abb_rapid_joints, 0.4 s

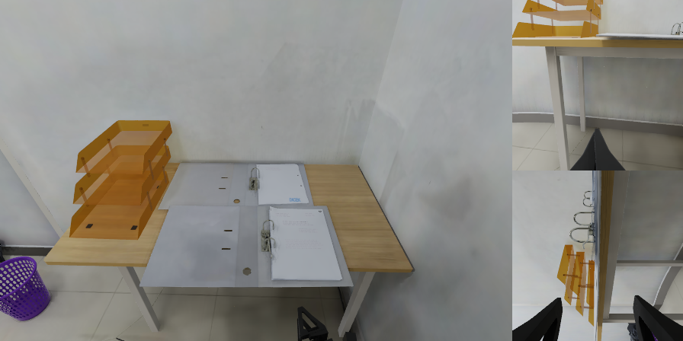R joints 23 0 12 100 -84 -5 13, 481 -54 3, 95 30 0, 0 -1 -100, 57. L joints -35 5 12 -93 14 -34 6, 362 381 -64, 99 14 7, 14 -99 0, 0. Torso joints -362. Base. Head 0 36. Camera 151 60 712, 82 1 -57, 1 -100 -1
T_ROB_R: MoveAbsJ [23.3,-0.3,12.2,99.9,-83.6,-4.9,13.2], vmax, fine, tool0;
T_ROB_R: g_MoveTo 56.9;
T_ROB_L: MoveAbsJ [-34.9,5.1,12.1,-92.8,13.7,-34.5,6.2], vmax, fine, tool0;
T_ROB_L: g_MoveTo 0.0;
Set_torso [-361.8];
Set_base [0.0,0.0,0.0];
Set_head [0.0,35.5];

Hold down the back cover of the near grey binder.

T_ROB_R: g_MoveTo 57.0;
Set_base [7.8,6.7,-2.3];
